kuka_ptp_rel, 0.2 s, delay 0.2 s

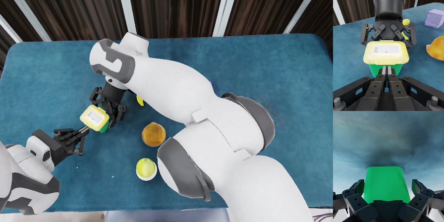R joints 32 59 3 -72 45 105 4, 460 259 32, -61 45 -66, -60 -80 1, 85. L joints -23 13 49 -163 -116 115 121, 398 300 72, 73 -47 -50, -54 -84 1, 1. Camera 143 -4 857, 40 3 -92, 3 -100 -2

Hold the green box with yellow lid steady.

R: PTP_REL {A1 0.06, A2 0.18, A3 0.00, A4 0.32, A5 -0.05, A6 -0.14, A7 0.09}
R: GRIP(85.0)
L: PTP_REL {A1 0.01, A2 0.07, A3 -0.04, A4 -0.01, A5 -0.05, A6 -0.06, A7 0.04}
L: GRIP(0.0)
